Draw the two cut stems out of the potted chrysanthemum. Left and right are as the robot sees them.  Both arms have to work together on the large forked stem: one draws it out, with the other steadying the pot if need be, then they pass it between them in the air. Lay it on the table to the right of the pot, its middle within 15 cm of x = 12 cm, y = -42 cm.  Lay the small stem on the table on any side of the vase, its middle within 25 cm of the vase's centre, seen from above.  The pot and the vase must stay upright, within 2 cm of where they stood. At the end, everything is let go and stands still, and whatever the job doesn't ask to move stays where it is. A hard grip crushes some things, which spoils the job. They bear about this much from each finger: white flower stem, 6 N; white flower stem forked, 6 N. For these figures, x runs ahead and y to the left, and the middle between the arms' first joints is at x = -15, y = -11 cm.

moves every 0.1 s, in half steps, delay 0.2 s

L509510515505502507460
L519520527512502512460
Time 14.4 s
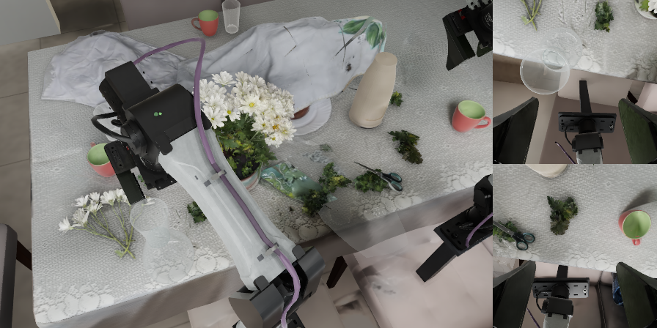C553 R623642431479589541588499547087 L466643344478590538586499550087

L536530545524504520461
L542524554535502528485
L526504546537498526491
L523502551543494525500
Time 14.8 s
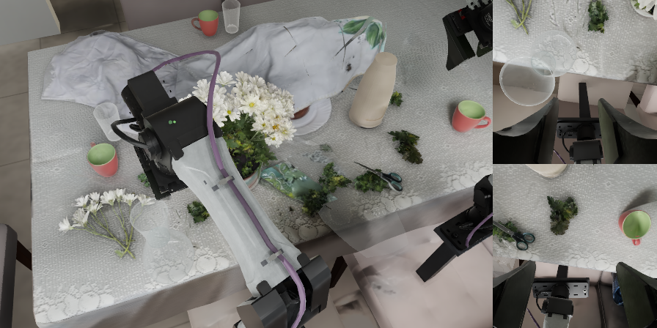C553 R623642431479589541588499547087 L473651348478588542589501545034

L524508557547492524500
L524512547540494518500
L528508548545496515500
L529504550553494515500
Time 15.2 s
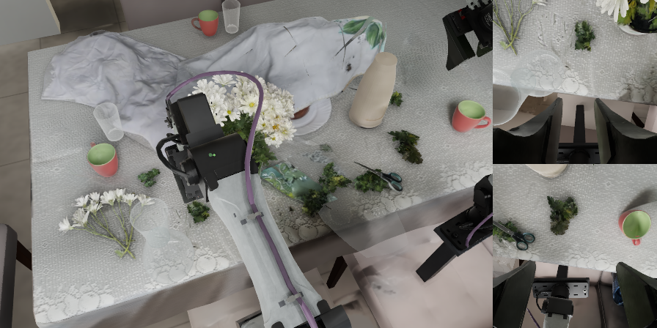C553 R623642431479589541588499547087 L481658353472579555590503543034

L525504540545494513500
L529502550548494510500
L521500563556492509500
L520502555548494506500
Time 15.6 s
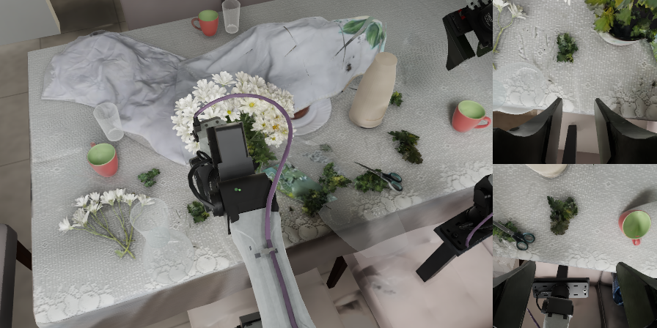C553 R623642431479589541588499547087 L486664357468568567590500543034

L515500564550492506500
L509488580556488507500
L511490575552490507500
L506490580552488507500
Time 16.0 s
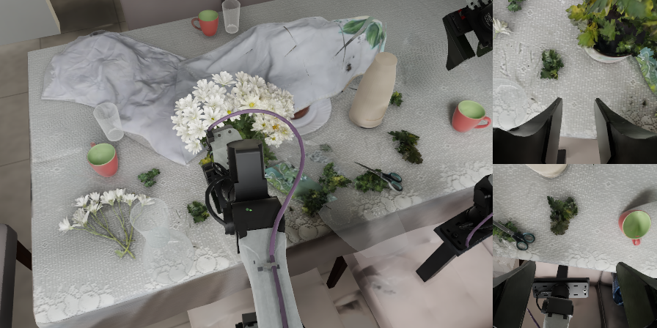C553 R623642431479589541588499547087 L491672364467556576591496542034

L497486592556484507500
L497490588552484505500
L495494580552482505500
L492480572554482507500
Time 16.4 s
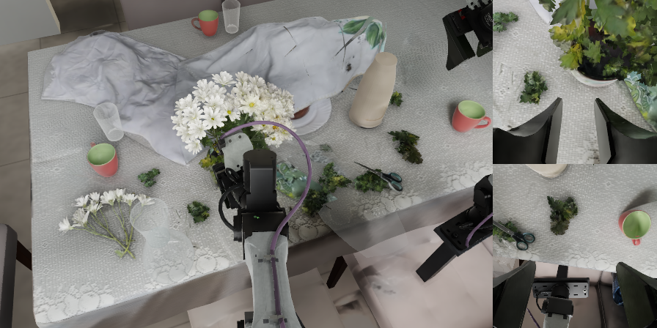C553 R623642431479589541588499547087 L493680374463544582590493544034

L491476564552482505500
L489472555547484504500
L491458540541488503500
L495462529537488502500
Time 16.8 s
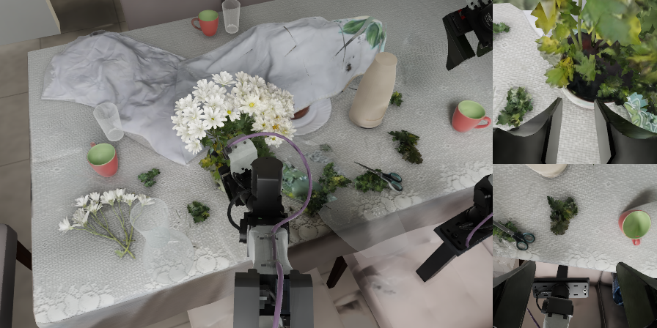C553 R623642431479589541588499547087 L492686383456529585587489548034

L496470523533488503500
L497484519529490501500
L496492513525490502500
L497482509524492500500
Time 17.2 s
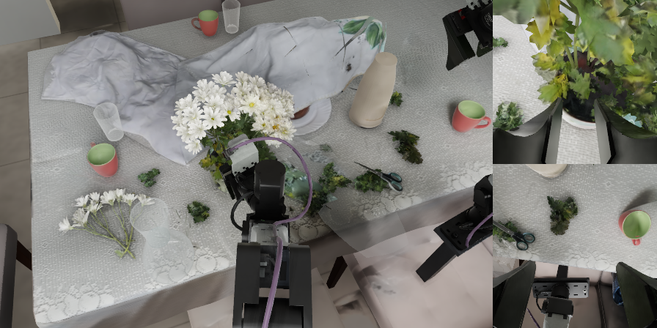C553 R623642431479589541588499547087 L492686385453521586585486551034

L499480508524492500500
L499482506524492500500
L499486504520492501500
L498486502518494499500
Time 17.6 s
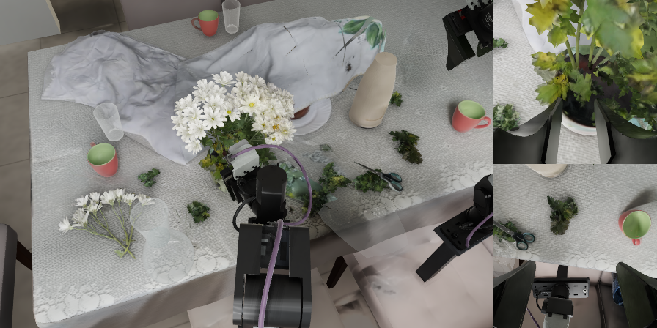C553 R623642431479589541588499547087 L492687386450515585584483552034

L498482502518494499500
L500482502514496500500
L500488500510496500500
L502486500508498501500
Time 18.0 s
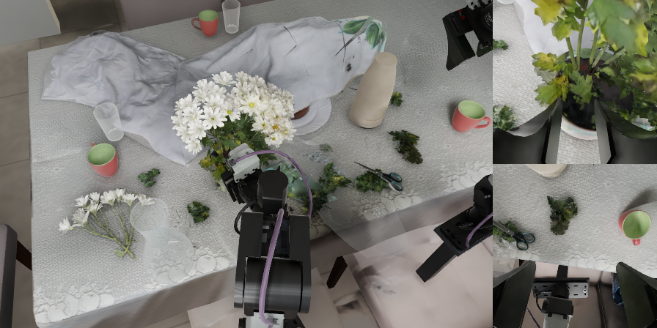C553 R623642431479589541588499547087 L491687386448512585583481553034

L502488500508498499500
L502492500506498499500
L502492500506498499500
L502494500
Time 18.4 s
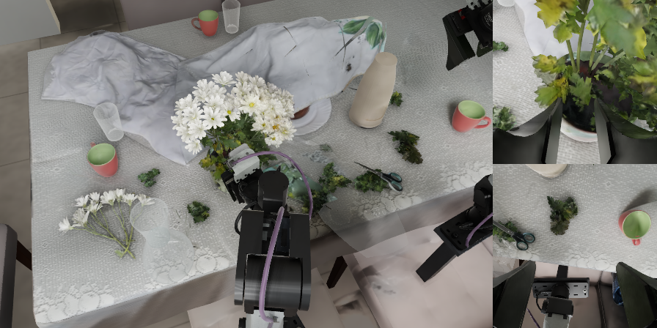C553 R623642431479589541588499547087 L491686387448510585582480553034

hold
hold
hold
hold
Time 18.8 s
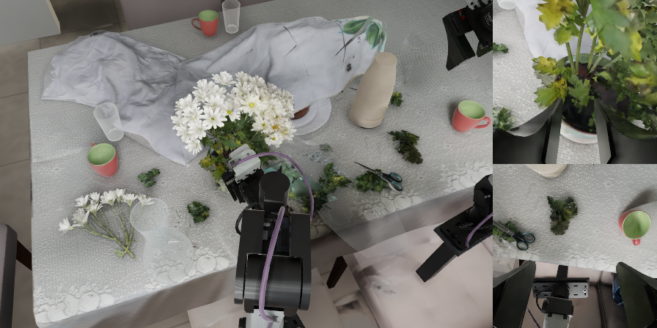C553 R623642431479589541588499547087 L492685386447508585582479553034

hold
hold
L488500514504500501500
L476498526507498505500
L470494538509498507500
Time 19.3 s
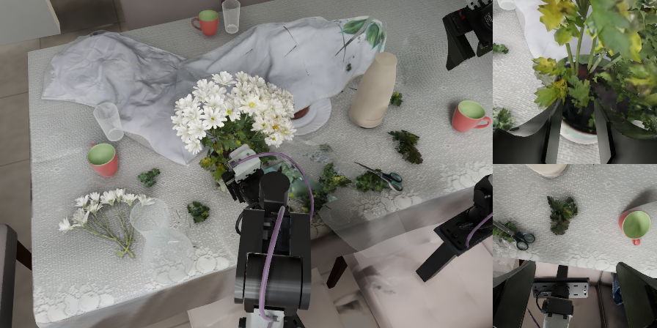C553 R623642431479589541588499547087 L492686387447508585582479553034

L467478544513498506500
L472460549517502507500
L485458541517504505500
L490466536511506506500
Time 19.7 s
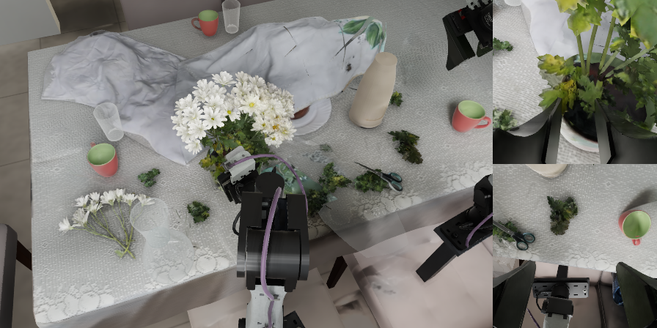C553 R623642431479589541588499547087 L487689390444506582580479556034

L492472534509506505500
L488474537507506505500
L488476535505506503500
L489478532505506503500
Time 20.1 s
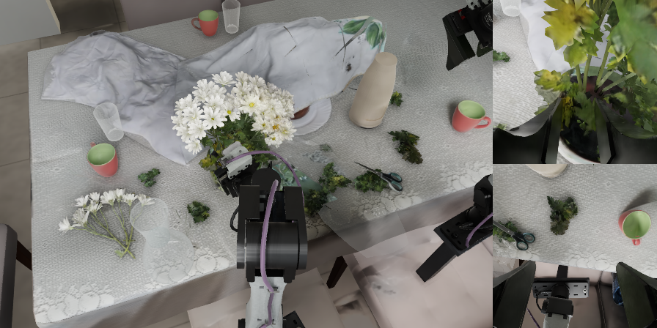C553 R623642431479589541588499547087 L485688393444504582580478556034

L489480532503506504500
L491486530501506504500
L494488525501506504500
L495490521499506504500
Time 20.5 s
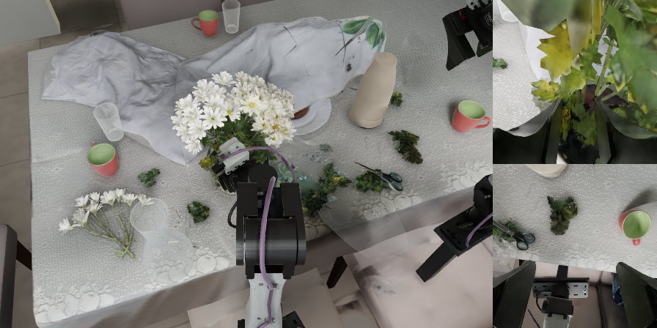C553 R623642431479589541588499547087 L484686395444502583580477555034

L497492517499506504500
L497490517499506504500
L497490517499506504500
L496492515499504504500
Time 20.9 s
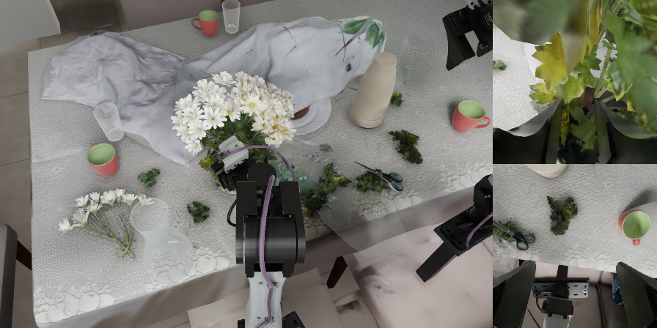C553 R623642431479589541588499547087 L484686396444502583581477555034

L499498508
L501506504
L500508500
L500506500
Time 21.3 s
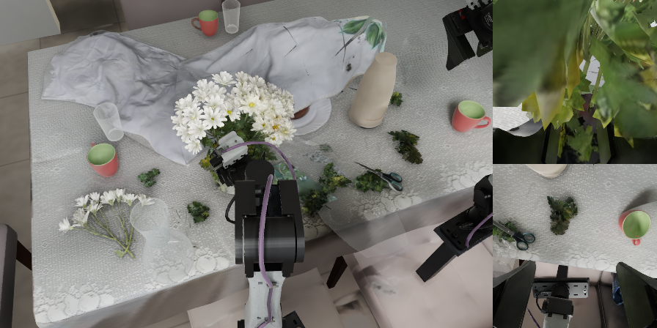C553 R623642431479589541588499547087 L484684398446500584582478553034

hold
hold
L498498500502500500478
L498498498502500500478
